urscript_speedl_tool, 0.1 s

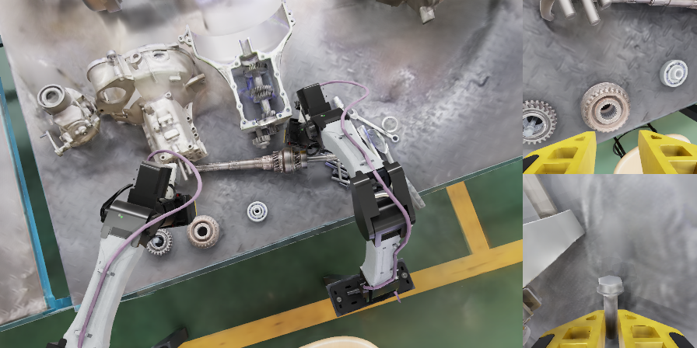R 84 1162 343, -34 93 11, 94 35 -7, 7. L -178 1001 134, 24 95 20, 96 -26 8, 27. Camera 1187, 0 98 21, 100 0 0

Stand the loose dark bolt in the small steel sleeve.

speedl(in_tool([-0.036, -0.027, -0.033, -0.08, 0.20, -0.20]), a=5) # right
rq_move(249) # right
speedl(in_tool([0.057, 0.130, -0.005, -0.24, -0.15, -0.37]), a=5) # left
rq_move(179) # left
